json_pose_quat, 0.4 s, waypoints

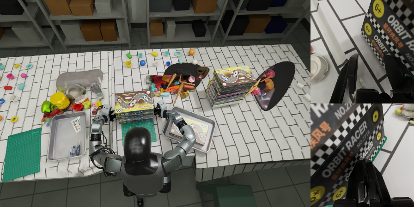R 390 -54 31, 49 76 -43, 65 -65 -39, 0. L 370 205 32, 66 -45 -60, -44 -88 18, 39. Camera -146 -48 1065, 49 -2 -87, -3 -100 1
{"right": {"position": [0.390, -0.054, 0.031], "rotation": [0.354, -0.814, -0.227, -0.401], "gripper": 0.000}, "left": {"position": [0.370, 0.205, 0.032], "rotation": [0.177, 0.879, -0.165, 0.411], "gripper": 0.039}}

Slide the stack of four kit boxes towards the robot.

{"right": {"position": [0.378, -0.027, 0.041], "rotation": [0.397, -0.792, -0.243, -0.396]}, "left": {"position": [0.369, 0.180, 0.039], "rotation": [0.227, 0.861, -0.183, 0.417], "gripper": 0.041}}
